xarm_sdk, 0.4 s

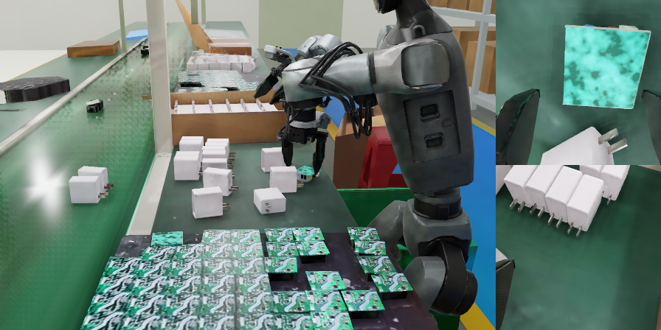R 282 -243 139, 67 41 -62, 50 -87 -4, 82. L 187 -58 35, -2 -6 -100, -90 44 -1, 58. Camera 181 985 404, 11 -94 -33, -99 -12 0
right.set_servo_cartesian([282.5, -243.2, 138.7, -176.2, -51.9, 26.8])
right.set_gripper_position(850)
left.set_servo_cartesian([187.3, -57.7, 34.7, -179.4, -3.7, -116.0])
left.set_gripper_position(603)

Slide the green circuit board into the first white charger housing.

right.set_servo_cartesian([237.4, -190.9, 123.7, -177.7, -54.6, 42.1])
right.set_gripper_position(770)
left.set_servo_cartesian([194.6, -31.6, 77.0, -179.9, -9.1, -108.1])
left.set_gripper_position(660)
